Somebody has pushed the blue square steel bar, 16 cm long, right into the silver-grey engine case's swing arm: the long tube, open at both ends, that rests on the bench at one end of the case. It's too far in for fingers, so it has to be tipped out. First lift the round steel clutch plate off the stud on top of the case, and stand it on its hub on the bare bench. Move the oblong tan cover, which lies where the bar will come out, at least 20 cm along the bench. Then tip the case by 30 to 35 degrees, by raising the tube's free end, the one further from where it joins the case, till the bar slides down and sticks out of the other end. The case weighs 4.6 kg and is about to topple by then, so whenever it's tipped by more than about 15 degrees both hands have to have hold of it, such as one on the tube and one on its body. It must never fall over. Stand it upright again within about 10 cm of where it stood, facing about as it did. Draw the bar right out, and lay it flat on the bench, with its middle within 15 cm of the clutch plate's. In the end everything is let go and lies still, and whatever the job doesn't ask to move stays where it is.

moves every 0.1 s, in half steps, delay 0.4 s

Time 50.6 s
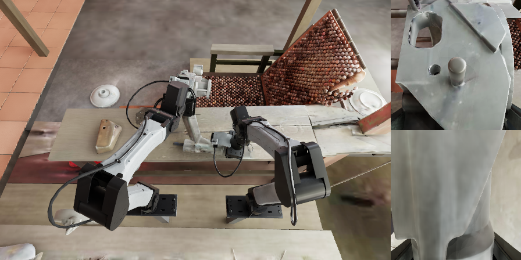C562 R536706336479598505515499599053 L489663374512561578599499485070

R499502503498502510490 L503500507
R499502503498502510490 L503500507
R499502503498502510490 L503500507
R499502503498502510490 L503500507
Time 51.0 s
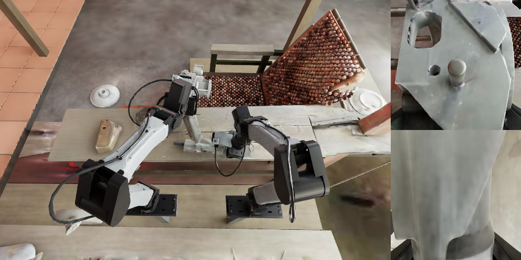C562 R536706336479598504514499599053 L489663374511562577599500486070

R497502503498502510490 L503500507
R496502502498502510490 L503500507
R496502502498502510536 L503500507499502503525
R497502503498502510536 L503500507499502503525
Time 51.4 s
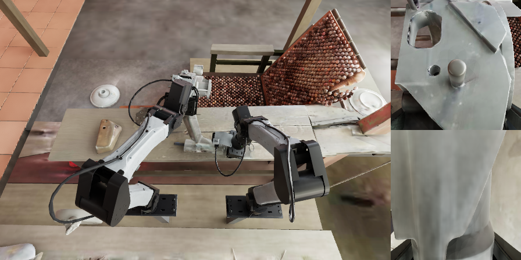C562 R536707337479598504514499599053 L489663373511562577599500486070

R497502503500502509531 L501500508499502503523
R492496510505502511500 L503492507
R489494514506500513500 L502488505
R489494514506500513500 L504488505
R487494515506500513500 L504488505
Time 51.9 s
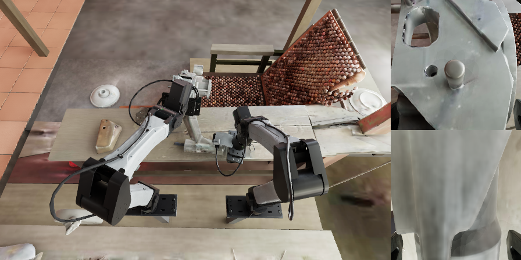C562 R537708335480598501515502599088 L489665374511564576599500485094

R490484516508500512500 L502482499
R491474515508500512500 L500476491
R498448516508500514500 L498460472
R505422515510500513500 L496444453
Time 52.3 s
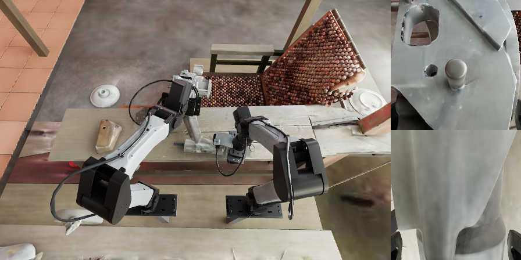C562 R538708335480598501515503599088 L489665374511564576599500485094

R512404517510502513500 L494432437503498497500
R513400509508504514500 L491432432502494495500
R510422502504502514500 L492450442500492496500
R516430502501512513500 L488474444494484492500
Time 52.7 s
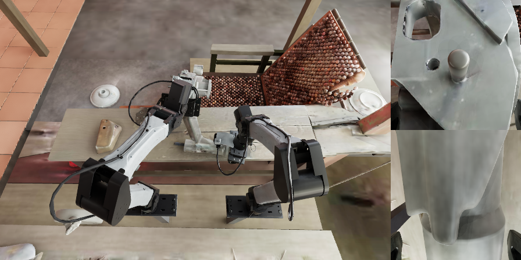C562 R540701336480598502517502598088 L488662370512564576599500485094

R520430506501520513500 L486490445490476487500
R530426517506534513500 L483504442486468478500
R533424525508544512500 L481514443483462472500
R535430524508550512500 L477524444482458471500
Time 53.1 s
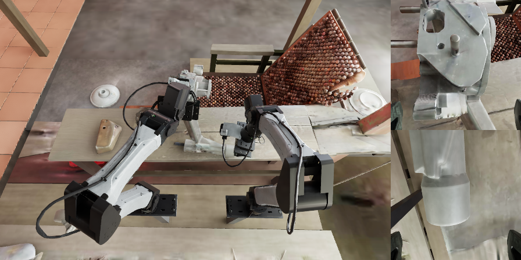C562 R544689337481598503523501597088 L488656361512564576599496487094

R538432527507552510500 L478538442480456470500
R534440526507548510500 L478544442478454470500
R529444526509546509500 L478542442480454470500
R519460522507534510500 L476540447480454470460
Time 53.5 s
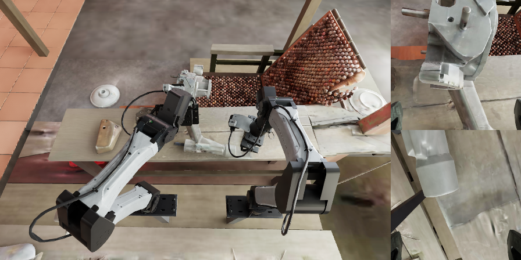C562 R552679339482598508543501590088 L487658354510568573598482503094

R514472520507526510500 L476542452480454470460
R504482518507516510500 L478542462480454470463
R497488519509510509500 L483546466479454468484
R494490520509504511500 L486548473479456468491
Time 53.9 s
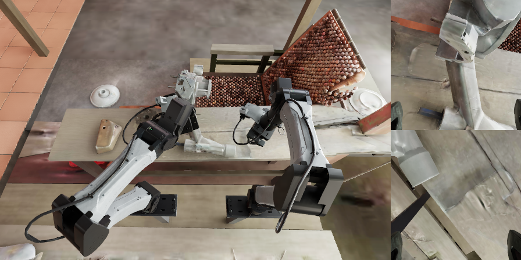C562 R557672341484598512560500580088 L485663347508573568593470521077

R495490522511502510500 L487548477478458466500
R493490523513502509500 L488546479480458465500
R493490523513502509500 L489546481480458465500
R493490523513502509500 L493544484482458464500
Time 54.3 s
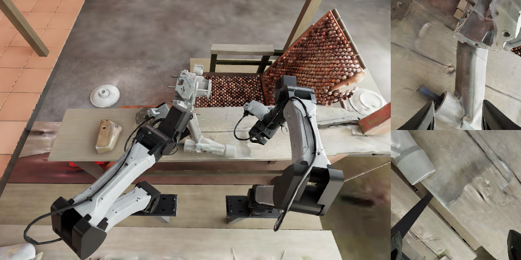C562 R558671341485598511565502576088 L483670343506578562581459543040

R493490523513502509500 L494540487482458464500
R493490523513500509500 L497540488484458464500
R493490523513500509500 L497540488484458464500
R493490523513500509500 L500528489488470474500
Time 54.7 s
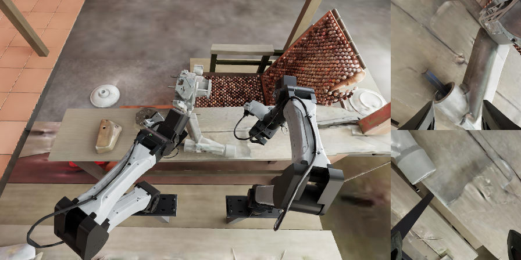C562 R558671340485598510565502576088 L481678341507583555563454562040

R493490523513500509500 L500524491489474476500
R494490525513500509500 L501520493490476478500
R494490525513500509500 L498526490488476479500
R493490523513500509500 L499518492491482484500
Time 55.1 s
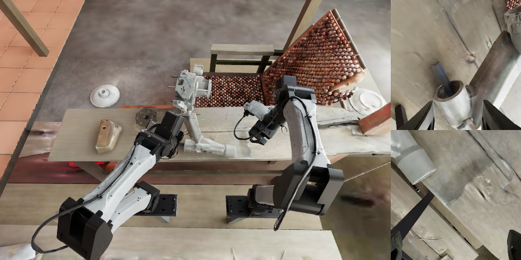C562 R558671340485598510565502576088 L480685339510586550541451577040

R491490524513500509500 L500516491492484486500
R491490524513500509500 L499516492492484488500
R491492524513500509500 L498520490490482487500
R491492524513500509500 L496518491491484489500
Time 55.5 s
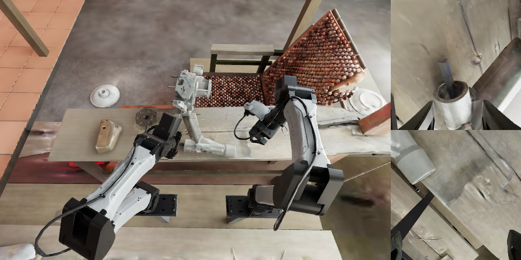C562 R559670341485598511565502576088 L480688339514587547528451583040

R491490524513500509500 L499514492491486491500
R491492524513500509500 L499514492492488493500
R490492522513500509500 L499512492493492494500
R490492522513500509500 L497510493494494496500
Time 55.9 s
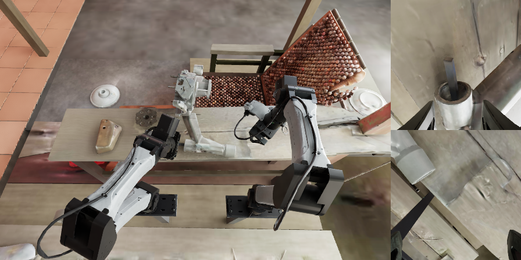C562 R559670341485598511565502576088 L480690338516587546518452586040

R490492522513500509500 L497508493496496500500
R490492522513500509500 L497506493
R492492521513500509500 L496506491
R493492519510500508500 L496506491
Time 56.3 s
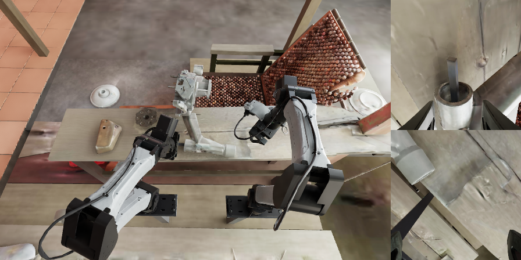C562 R559670341485598511565502576088 L480691338518587545513452587040

R494494511507498506500 L496506491
R494494507506498504500 L496506491
R494494507506498504500 L496506491
R494494507506498504500 L497506493
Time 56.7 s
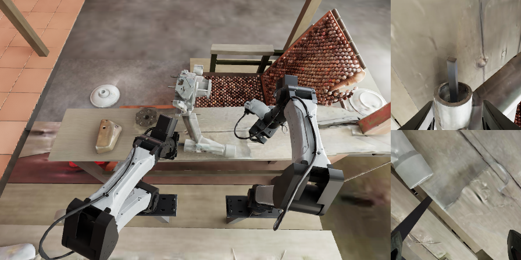C562 R558670342483598514566501575088 L480691339518587545513452587040

R494494507504498505500 L497506493
R496496506504498505500 L497504493
R496494506 L495504494
R496496506 L495504494
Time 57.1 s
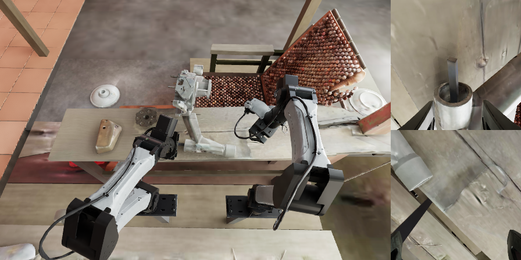C562 R558670343482597514566501575088 L480691338518587545512452587040

R496496506 L496504495
R496496506 L498504495
R496496506 L496504495
R496496506 L496504495
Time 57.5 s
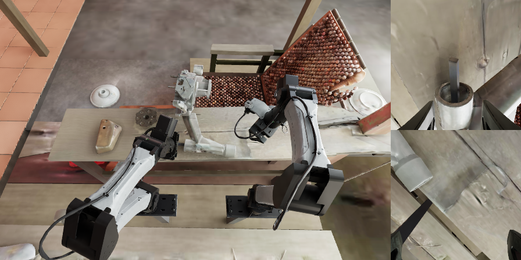C562 R558670343482597514566501575088 L480691338518588545511453587040

R496496506 L496504495
R498496505 L496504495
R499496503 L496504495
R499496503 L496504495
L497502497
hold
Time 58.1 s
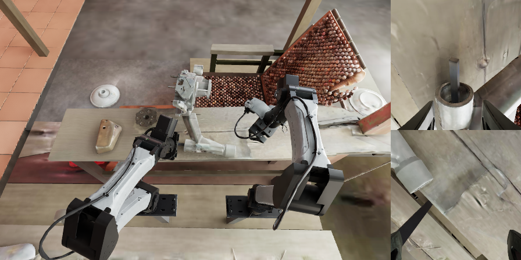C562 R557670343481597515565501576088 L479691338518588545511453588040

hold
hold
hold
hold
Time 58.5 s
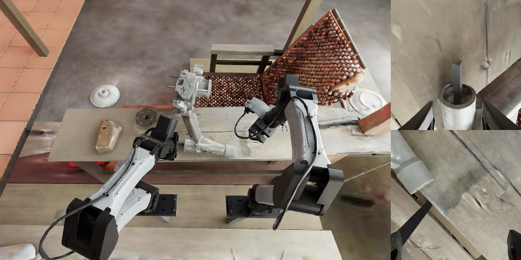C562 R557670343480597515565501576088 L479692338517588544512454588040

hold
hold
L503502501504500498494
L503506501508500499494
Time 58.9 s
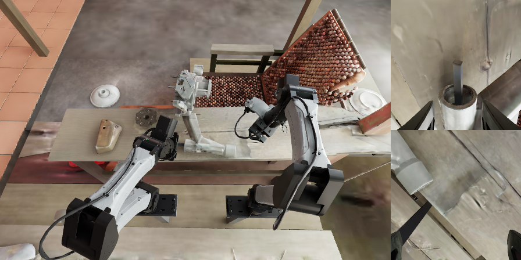C562 R557669343480597516565501576088 L479692338516588544512454588040

L506516504518500496500
L508520507531500495500
L512522517541498493500
L514518527546496490500
L515514539543494489500
L517508547539494489500
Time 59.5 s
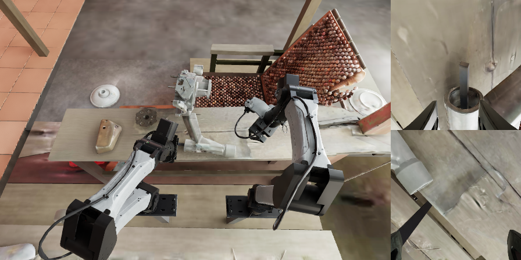C562 R557669343480597516565501576088 L479697335517586548513450585034

L516494550533494490500
L517490547525496491500
L515488544521498493500
L515492537516500493500
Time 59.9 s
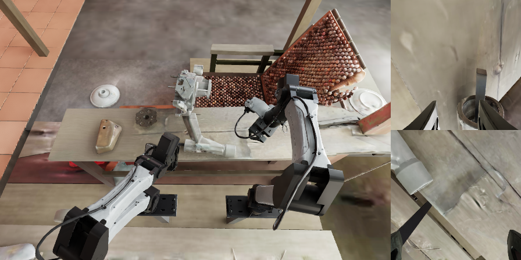C562 R557669343480597516565501576088 L480704337518578560512437577034

L512496532513500494500
L511494528511500495500
L511494528511500495500
L510494526511500495500
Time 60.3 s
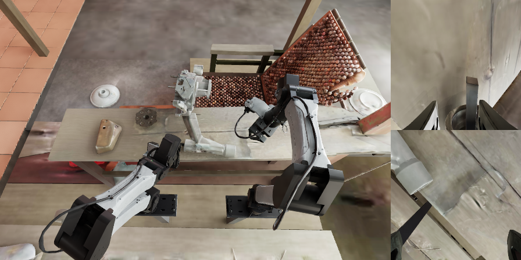C562 R557669343480597516565501576088 L481705340518575564510434574034

L506494524511500495500
L504490518509500496500
L502488514509500496500
L503488512507502497500
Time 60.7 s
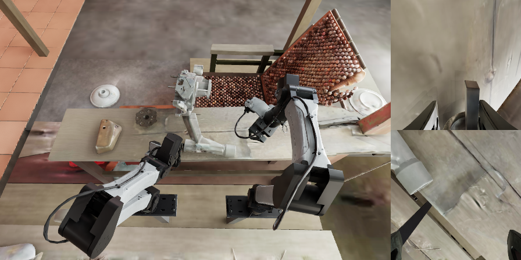C562 R557669343480597516565501576088 L482707343518574564510433574034

L502490510507502497500
L502490510505502498500
L502492510505502498500
L502492510505502498500
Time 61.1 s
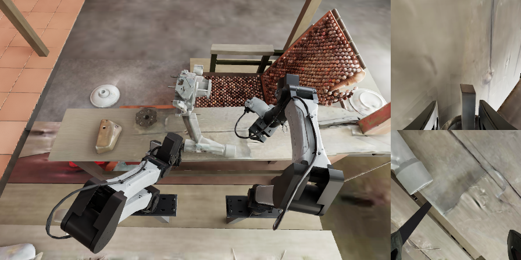C562 R557669343480597516565501576088 L483707343518573565509432573034

L502492510505502498500
L502492510505502498500
L504492509505502498500
L503492507505502498500
L504494505
L504494505
L503496503
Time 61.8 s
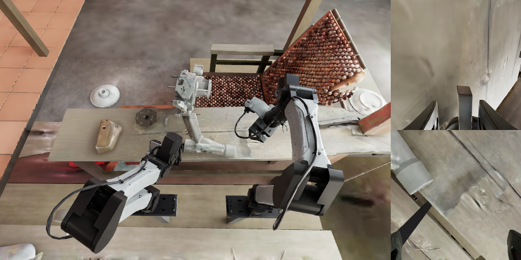C562 R557669343480597516565501576088 L482706344518573566509432573034

L503496503
L503496503
L503494503
L503494503
L503496503
L503496503
L503496503
L503496503
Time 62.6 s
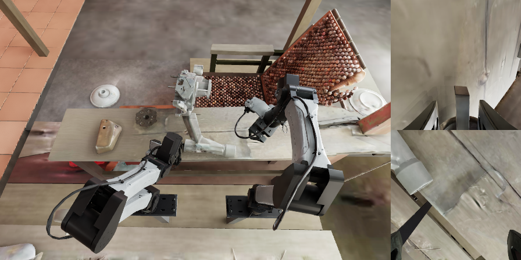C562 R557669343480597516565501576088 L482706344518572567509431572034

L503496503
L503496501
L503498501502502499465
L503498501502502499465
L503498501502502499486
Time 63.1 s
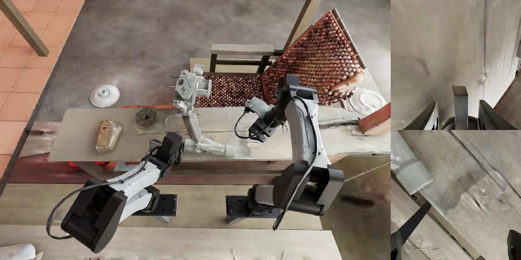C562 R557669343480597516565501576088 L483706345519572567509431572034

L501502497498502501490
L501502497498502501491
L501502497498502501491
hold
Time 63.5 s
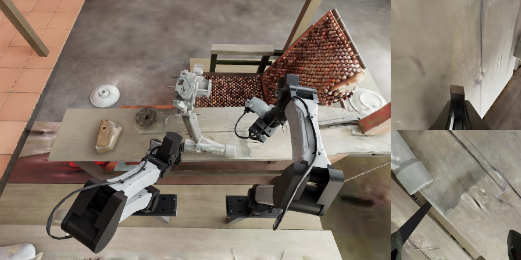C562 R557669343480597516565501576088 L483705345519571568508430571010

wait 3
L495500498
L491500500
L472498502
L458496504500500500491
L437496506
L432494509
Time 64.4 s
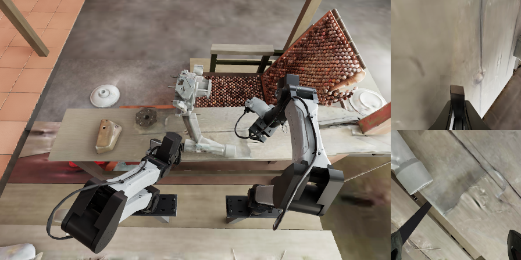C562 R557669343480597516565501576088 L482705345520571568509430571010

L429490512504506498491
L431488513505510498490
L461486511506512499490
L464482516508514499490
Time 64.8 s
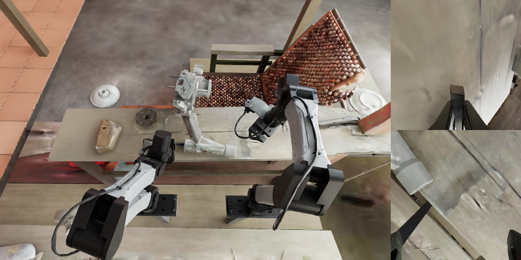C562 R557669343480597516565501576088 L471706346516573567506432573010

L455478522508514499490
L457474526510508498490
L457468530509510500490
L460466533509514500490
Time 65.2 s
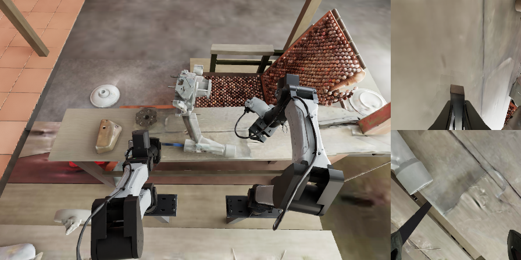C562 R557669343480597516565501576088 L459708345516574565505434575010

L449472534497508499490
L453476532487506501490
L472482526477506502490
L480488520466504502490
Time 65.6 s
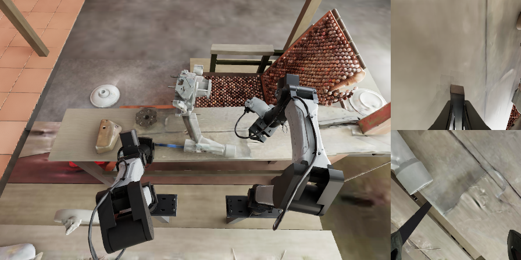C562 R557669343480597516565501576088 L450707347516576563505436576010

L481498511458498504490
L481504506451496504490
L481506502448494506490
L481506497448494506490
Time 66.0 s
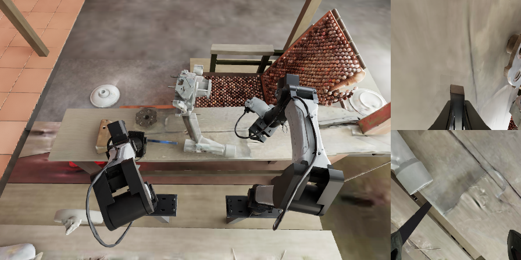C562 R557669343480597516565501576088 L445705351517584552507446584010

L480506496446492507490
L482508490446490507490
L484510490448490506490
L487510486452490506490
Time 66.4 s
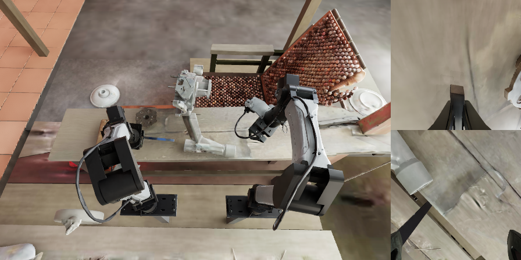C562 R557669343480597516565501576088 L442706353515594531509468594010

L490510483460490505490
L494512481469490503490
L499508483479490503490
L501508487486492502490
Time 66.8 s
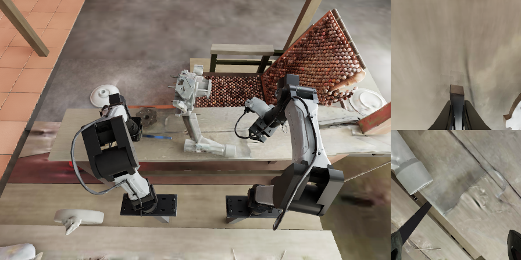C562 R557669343480597516565501576088 L439708355512599510509488599010

L501508493490494502490
L502508495492494501490
L502508495492494501490
L501504497495494502490
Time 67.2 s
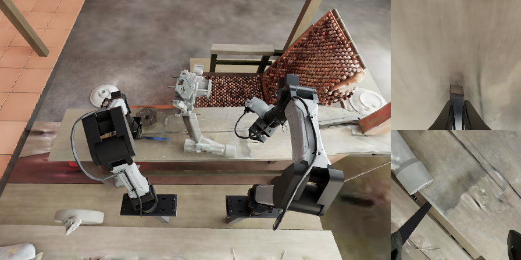C562 R557669343480597516565501576088 L438710354512599503508496600010

L501502497495494502490
L501502497495494502490
L501502497495494502490
L501502497495494502490
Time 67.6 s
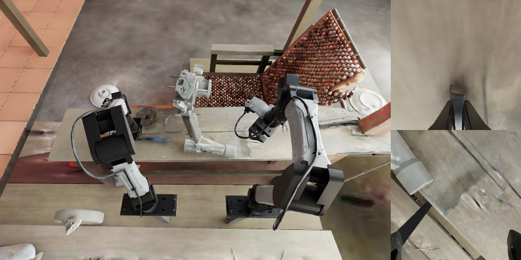C562 R557669343480597516565501576088 L438711353512599501508498600010

L501502497495494502490
L502502499496494502490
hold
hold
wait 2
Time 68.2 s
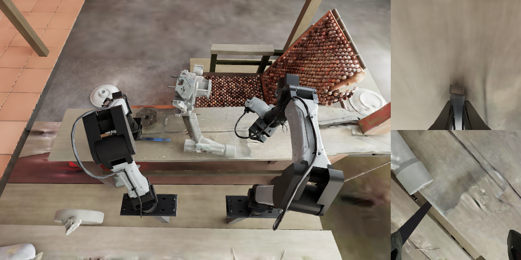C562 R557669343480597516565501576088 L438711353510599501506499600010

hold
hold
hold
hold
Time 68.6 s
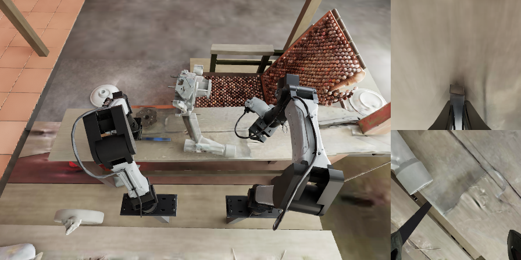C562 R557669343480597516565501576088 L438711353510600500505499600010

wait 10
L501500497497502499520
L501500497497502499520
L501500497500502500517
L497494503
L497494503
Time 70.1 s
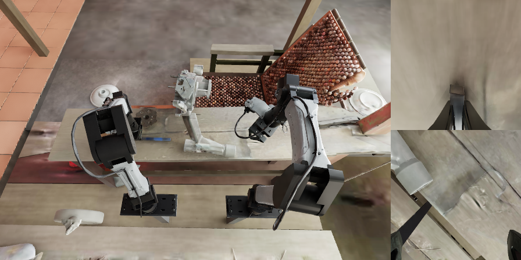C562 R557669343480597516565501576088 L438712353511599499505500600020

L497494503
L495484504
L495474504
L494446507503504501500
L493418510505508502500
L492382517508516503500
L496360511508522503500
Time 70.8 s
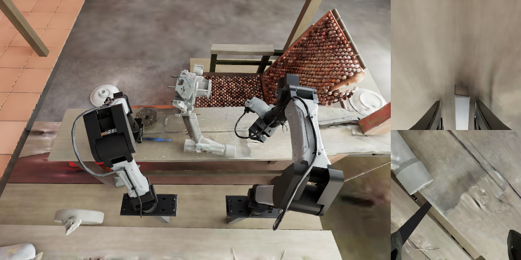C562 R557669343480597516565501576088 L439712352511599497505502600028

L500362504505526502500
L502374495501528502500
L504408485497524499500
L504432480497520499500
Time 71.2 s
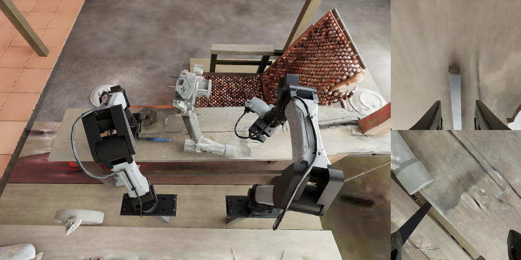C562 R557669343480597516565501576088 L438697356511599499510500599028

L503458481498512501500
L501472487501508502500
L498476495503506503500
L496478502506504504500
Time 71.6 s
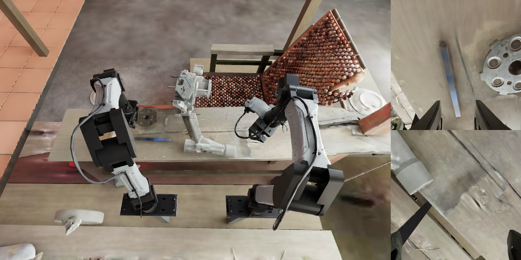C562 R557669343480597516565501576088 L438685357512599497519501598028

L495478504509504505500
L494480505509504505500
L494480505509504505500
L494480505509504505500
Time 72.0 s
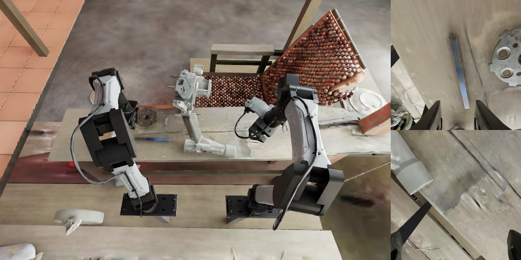C562 R557669343480597516565501576088 L439684354513599493521504598028

L494480505509504505500
L494480505509502505500
L494480505509502505500
L494480505509502505500
L494480505509502505500
L494480505509502505500
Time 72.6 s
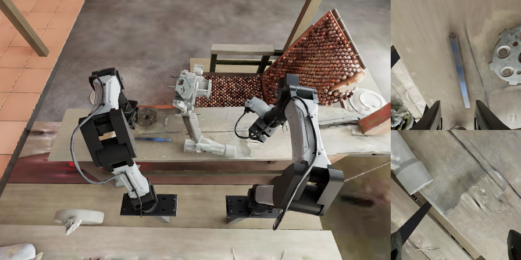C562 R557669343480597516565501576088 L439684354513599493522504597028

L494480505509502505500
L494480505509502505500
L495482504508502503500
L495488502506500504500
L496496500
L496502500
L496504500
L496502500
